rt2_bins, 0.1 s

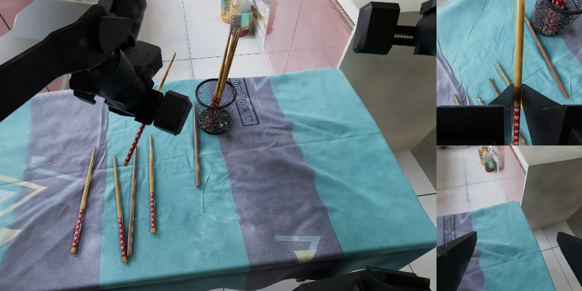R 329 -350 287, 72 -26 -64, -33 -94 2, 86. L 382 63 148, 33 -14 -93, -55 -83 -6, 5. Camera 14 8 550, 56 -13 -82, -20 -98 1

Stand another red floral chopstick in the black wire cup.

0 128 128 128 128 128 128 0 139 112 138 118 113 126 255
